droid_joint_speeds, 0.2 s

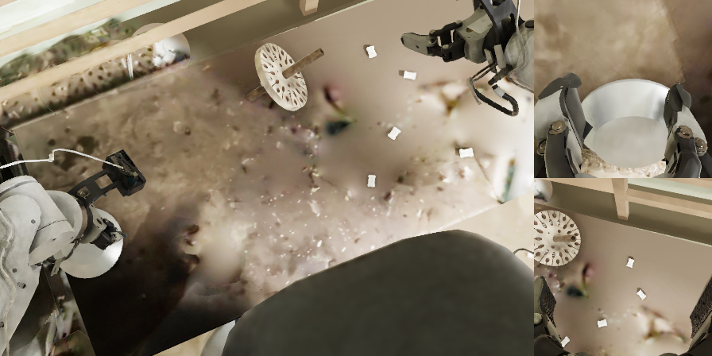R joints -87 -38 110 -125 -28 4 68, 452 -339 259, 77 24 -59, 27 -96 -4, 120. L joints 37 -39 -25 -95 35 -34 -66, 400 239 20, 6 -17 -98, -96 -29 -1, 69. Camera 193 21 981, 17 -7 -98, -37 -93 0

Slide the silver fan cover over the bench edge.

[0.00, 0.00, 0.00, 0.00, 0.00, 0.00, 0.00, 0.00, 0.01, 0.06, 0.00, -0.01, 0.00, -0.04, 0.04, 0.43]
